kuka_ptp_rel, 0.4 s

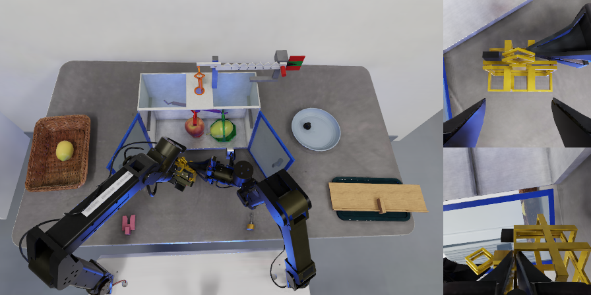R joints 29 124 45 78 -42 97, 356 30 104, 32 95 -2, -15 3 -99, 2. L joints -37 93 80 -53 -5 -7, 312 83 158, 32 -18 -93, -49 -87 0, 63. Camera 7 -18 1002, 42 -6 -91, -3 -100 5

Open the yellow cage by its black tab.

R: PTP_REL {A1 0.10, A2 0.00, A3 0.05, A4 0.01, A5 0.12, A6 0.00}
R: GRIP(0.0)
L: PTP_REL {A1 0.31, A2 0.96, A3 -0.42, A4 1.14, A5 0.52, A6 0.56}
L: GRIP(62.1)
